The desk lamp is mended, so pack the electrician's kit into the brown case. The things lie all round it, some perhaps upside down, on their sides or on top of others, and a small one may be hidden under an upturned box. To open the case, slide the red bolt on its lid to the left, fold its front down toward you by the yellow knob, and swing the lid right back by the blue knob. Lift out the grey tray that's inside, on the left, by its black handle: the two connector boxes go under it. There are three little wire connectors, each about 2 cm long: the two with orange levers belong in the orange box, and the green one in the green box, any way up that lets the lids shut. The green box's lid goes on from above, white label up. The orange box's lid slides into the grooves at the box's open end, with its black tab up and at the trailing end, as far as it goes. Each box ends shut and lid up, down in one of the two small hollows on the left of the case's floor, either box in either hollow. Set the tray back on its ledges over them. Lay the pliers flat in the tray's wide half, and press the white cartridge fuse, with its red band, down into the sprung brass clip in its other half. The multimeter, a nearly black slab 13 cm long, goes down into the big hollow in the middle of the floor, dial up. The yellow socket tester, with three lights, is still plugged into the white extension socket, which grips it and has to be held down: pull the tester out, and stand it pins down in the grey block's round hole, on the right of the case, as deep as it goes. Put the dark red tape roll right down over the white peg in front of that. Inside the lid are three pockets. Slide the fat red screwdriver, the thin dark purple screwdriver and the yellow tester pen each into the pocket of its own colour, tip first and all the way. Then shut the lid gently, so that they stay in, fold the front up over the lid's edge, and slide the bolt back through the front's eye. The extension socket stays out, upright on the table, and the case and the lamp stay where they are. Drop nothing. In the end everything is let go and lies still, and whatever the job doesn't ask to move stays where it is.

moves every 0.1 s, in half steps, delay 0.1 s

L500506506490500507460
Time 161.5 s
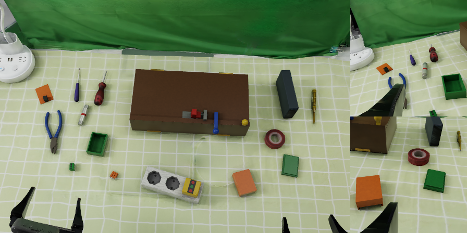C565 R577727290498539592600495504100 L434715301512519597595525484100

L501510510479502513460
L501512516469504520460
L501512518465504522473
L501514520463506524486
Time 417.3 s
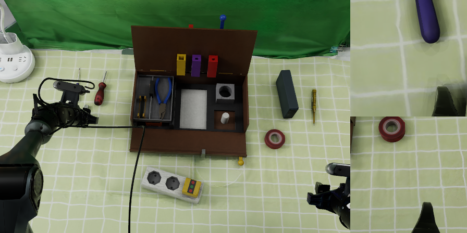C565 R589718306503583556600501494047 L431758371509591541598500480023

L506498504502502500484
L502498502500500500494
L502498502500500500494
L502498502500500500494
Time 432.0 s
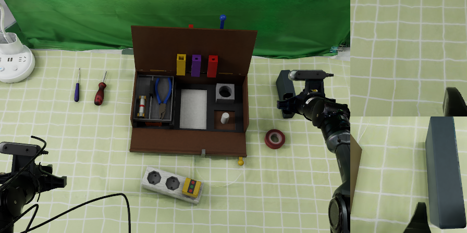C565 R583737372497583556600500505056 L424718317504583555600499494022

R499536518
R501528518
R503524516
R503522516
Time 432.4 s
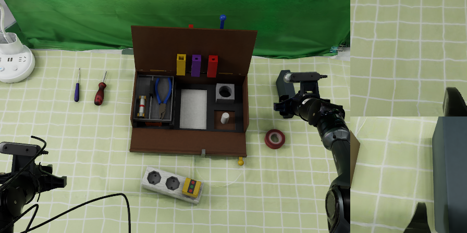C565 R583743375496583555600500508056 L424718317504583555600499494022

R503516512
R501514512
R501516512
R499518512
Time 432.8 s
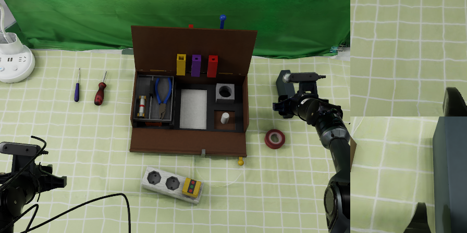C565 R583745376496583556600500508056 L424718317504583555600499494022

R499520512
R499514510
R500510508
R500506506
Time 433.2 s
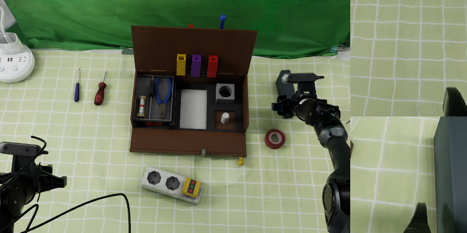C565 R583747377496583555600500508056 L424718317504583555600499494022

R500504506
R500504506
R500504504502500502460
R500504502502500502460
R500502502500500500474
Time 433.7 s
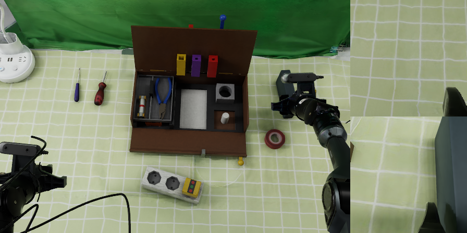C565 R582747378495582557600500508027 L424718317504583556600499494022

R502504500500502500489
R504502498500502500489
R502502498500500500489
hold
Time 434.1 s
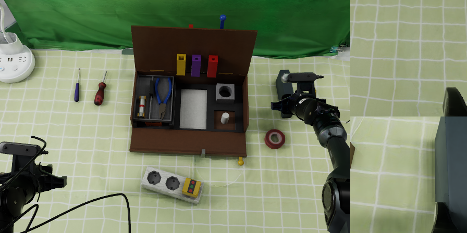C565 R582747378495582557600500508027 L424718317504583556600499494022

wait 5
R502478498 L522490495502510500540
R502452498 L543482490502520502540
R498434494500498498490 L567472484504530502540
R496416494 L579464478502536502536
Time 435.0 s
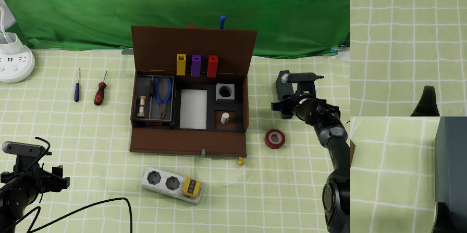C565 R582746376495584554600500509027 L430717316509583556599499487068

R494412502506496496490 L567464480502532502523
R482422493511490489490 L567462478504532504509
R469434478513482483490 L571460478504534504500
R466448474513480481490 L565462478504530504500
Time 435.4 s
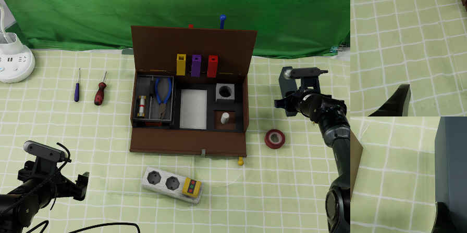C565 R582738374496583555599497511027 L441713314518582554596498471091

R456452472515476481490 L565462478504530504500
R454452470519474479490 L569460478504532504500
R458452472519476481490 L561464481504530504500
R461452476519476481490 L563464480504532504500
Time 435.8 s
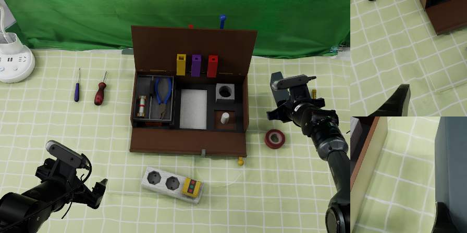C565 R574734367497581559595485526027 L455707310529581552588500452092

R463454478521474481490 L569462478504534504500
R467456482519476483490 L563466480504530504500
R465456482521474483490 L563466480504530504500
R463456478521474481490 L567466480504532506500
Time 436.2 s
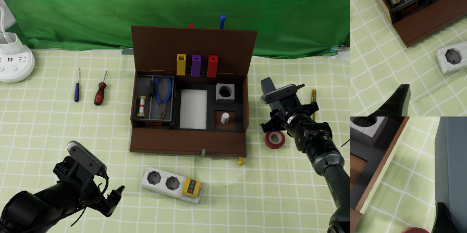C565 R570732362496578563590476536027 L465702307537579548579501439092

R465456482521476483490 L561468483504530506500
R465456482523476483490 L563466482504530504500
R463456480523474485490 L569464480504532504500
R465456482523476487490 L563466480504532504500
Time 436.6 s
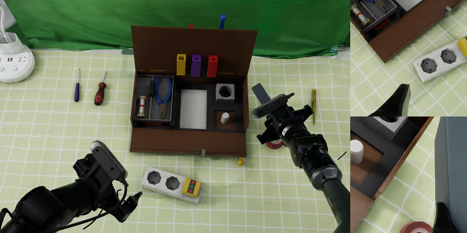C565 R566730357495573568582464545027 L476697305544579543568502426092

R463456480523474485490 L565466478506534504500
R459454476525472485490 L571468478506536506500
R463458482523476487490 L559468479504530504500
R461456478525472485490 L553472479502528502500
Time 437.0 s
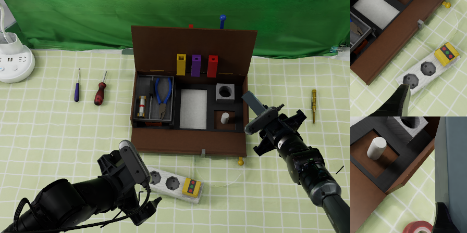C565 R560727351490568573569452554027 L489692302550579535552505415092

R457454474529470482490 L551474479502528502500
R450452469533466480490 L537480482502520502500
R446450467535464480490 L519486487502512502500
R446448465535466482490 L505492490502506502500
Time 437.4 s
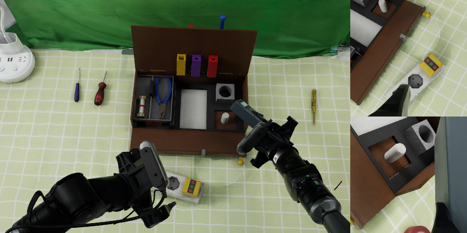C565 R554724346484561577554440559027 L495690301553579531544506410092

R448448465535468484490 L502492494
R448448465535468486490 L500492494
R448448463535466486490 L500494496
R446448461535466488490 L500496496
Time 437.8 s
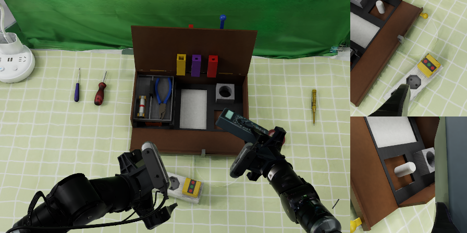C565 R547721339474552582536426558027 L495690300553579530543506410092

R444448459537464486490
R442448459537464488490
R442448457537464490490
R441448455538464492490
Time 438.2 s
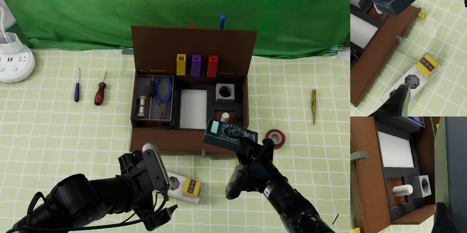C565 R538716331461540583515414549027 L496689299553580530542506409092

R439448453540462492490
R439448451540462494490
R439446451540462494490
R439446449538462496490
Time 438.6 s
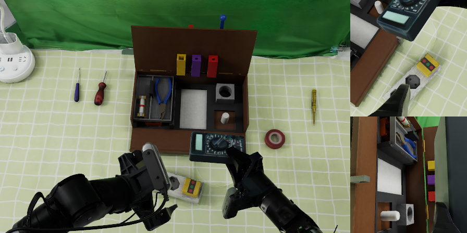C565 R531713324448530580502407536027 L496689299553580530542506409092

R439448447538462498490
R437448445538462500490
R439450443538462500490
R456456462528474502490
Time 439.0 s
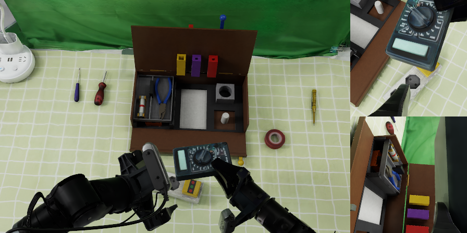C565 R521708316433519572492402518027 L496689299553580530542506409092

R462460464524476503490
R464464466522478505490
R462466466520478505490
R468470474516482505490
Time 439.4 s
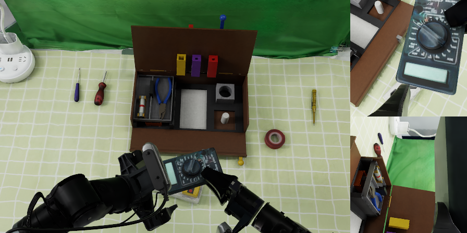C565 R516705310424511564489401504027 L496689299553580530542506409092

R473474479514484503490
R477478481512486503490
R477478481510488503490
R479476483510488505490
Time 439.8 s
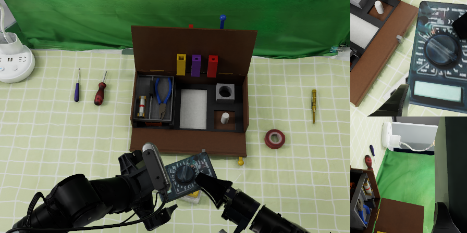C565 R512703307419507559489401497027 L496689299553580530542506409092

R479478485510488505490
R479478485510488505490
R481478485508488506490
R485480491506492506490
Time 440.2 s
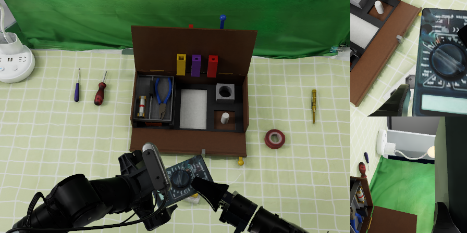C565 R510702304416504554489401492027 L496689299553580530542506409092

R488480495504494504490
R490482499502496504490
R492482498
R492482500
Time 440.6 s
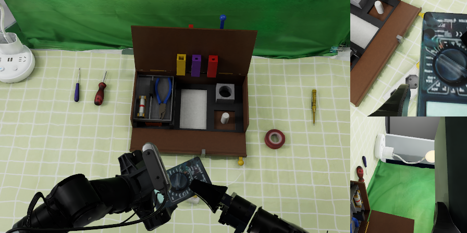C565 R509702303415504553489401491027 L496689299553580530542506409092

R492482500
R494484500
R496490500
R498494500
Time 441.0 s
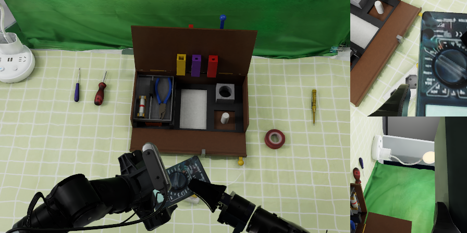C565 R509700303415503552491401490027 L496689299553580530542506409092

R500496500
hold
hold
hold
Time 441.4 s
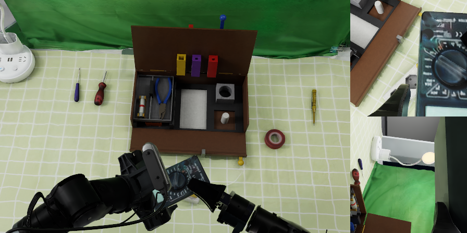C565 R508700303415503552491401490027 L496689299553580530542506409092

hold
L506514508
L515528515
L521538519498500498500
L521544521
L519540517
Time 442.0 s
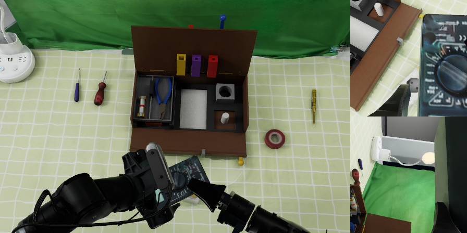C565 R508700303415503552491401490027 L497692301553579530541507409092

L517534513
L517530511
L515526509
L510520505
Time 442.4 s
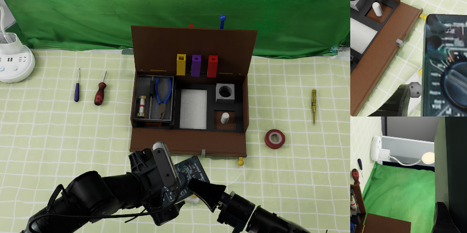C565 R508700303415503552491401490027 L500696303553579530541507409092

L510520505
L510522505
L512526505
L512524505
